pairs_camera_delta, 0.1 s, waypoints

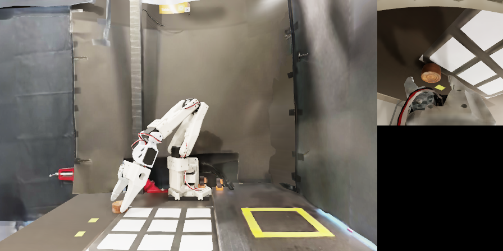R -142 166 522, -34 92 -22, 60 3 -80, 56. Camera 193, -2 -100 -2

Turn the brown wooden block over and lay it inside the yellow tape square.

position x=+0 y=+4 z=+4 rotation rx=+0.2 ry=+0.7 rz=-0.3 grip=-18
